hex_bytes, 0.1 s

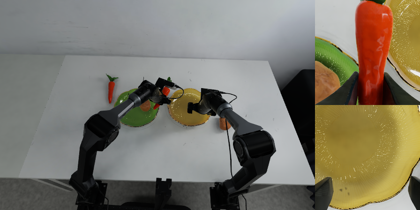R 228 835 479, -1 96 29, 99 4 -10, 87. L 30 823 538, 24 91 34, 88 -6 -47, 24. Camera 935, 1 85 53, 100 -2 0

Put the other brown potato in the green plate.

7E48AA7F97E180684514486788C8567DE820861FFF
